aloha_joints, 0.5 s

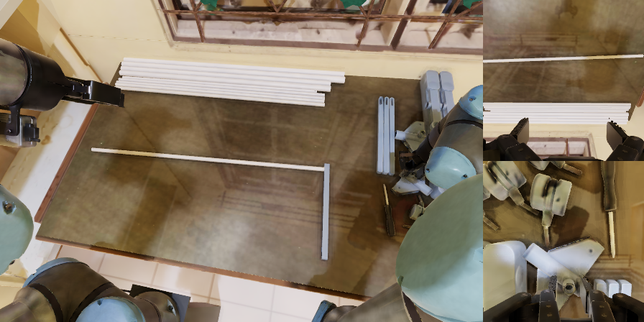R joints 66 -76 120 -135 -90 -22, 499 -348 44, 1 0 -100, 1 100 0, 29. L joints 72 -127 112 -103 -83 -15, 370 333 428, 49 -1 -87, 1 100 -1, 87. Camera 102 -15 811, 42 17 -89, 19 -98 -9
[1.265, -2.221, 1.956, -1.806, -1.446, -0.255, 1.00, 1.157, -1.319, 2.095, -2.363, -1.575, -0.386, 0.33]

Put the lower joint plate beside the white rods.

[1.265, -2.221, 1.956, -1.806, -1.446, -0.255, 1.00, 1.157, -1.306, 2.098, -2.377, -1.575, -0.386, 0.34]
